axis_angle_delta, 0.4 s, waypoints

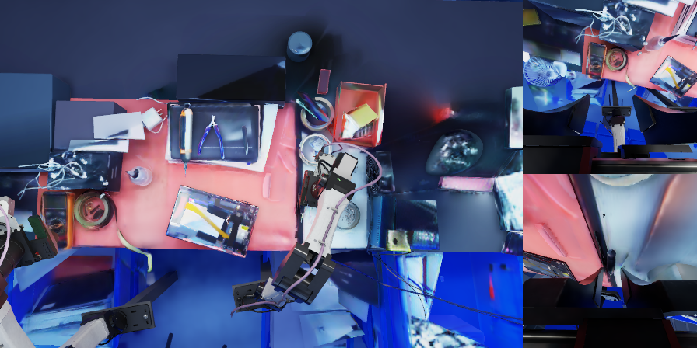R 250 -392 30, 8 22 -97, -34 -91 -23, 34. L 280 275 305, 47 1 -88, 2 -100 0, 87. Camera 269 -254 1273, 7 -1 -100, -18 -98 0

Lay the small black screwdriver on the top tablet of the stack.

right position: 0.8 -0.1 -1.8; rotation: -0.65 -0.68 -0.34 2.1; gripper: 3.5
left position: 0.0 0.0 0.0
